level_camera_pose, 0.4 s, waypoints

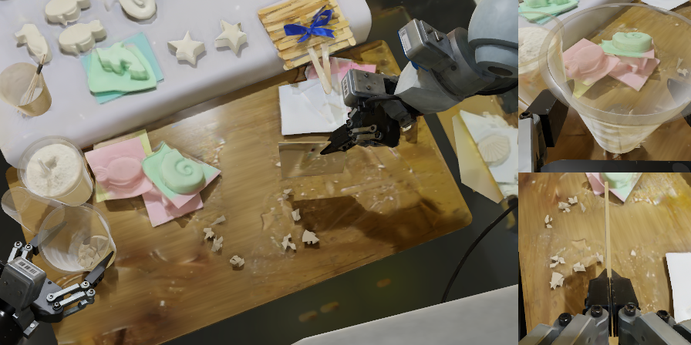R 93 809 280, -63 75 -21, -8 21 97, 2. L -232 810 152, 46 47 76, 85 1 -52, 77. Camera 920, 0 96 29, 100 0 0
R523702320437575479492521597002 L442703288546547576585501448077

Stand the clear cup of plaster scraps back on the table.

R519710321437575479492521597000 L470704278561547564573498432056
